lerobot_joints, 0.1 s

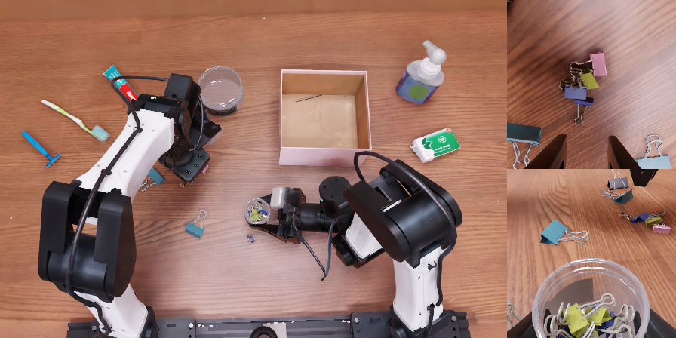R joints 29 121 20 74 -48 -20, 235 21 31, 17 94 -30, 98 -18 -1, 50. L joints -14 108 75 -58 1 24, 324 168 69, -1 -2 -100, -62 -79 2, 26. Camera 25 32 908, 33 0 -94, -3 -100 -1
{"right_j1.pos": 29.2, "right_j2.pos": 121.0, "right_j3.pos": 20.3, "right_j4.pos": 74.2, "right_j5.pos": -48.2, "right_j6.pos": -19.7, "right_grip.pos": 55, "left_j1.pos": -13.5, "left_j2.pos": 107.5, "left_j3.pos": 74.7, "left_j4.pos": -58.0, "left_j5.pos": 1.0, "left_j6.pos": 24.5, "left_grip.pos": 28}

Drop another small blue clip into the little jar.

{"right_j1.pos": 29.2, "right_j2.pos": 121.0, "right_j3.pos": 20.3, "right_j4.pos": 74.2, "right_j5.pos": -48.2, "right_j6.pos": -19.7, "right_grip.pos": 49, "left_j1.pos": -13.1, "left_j2.pos": 108.0, "left_j3.pos": 74.5, "left_j4.pos": -58.1, "left_j5.pos": 0.1, "left_j6.pos": 24.6, "left_grip.pos": 27}
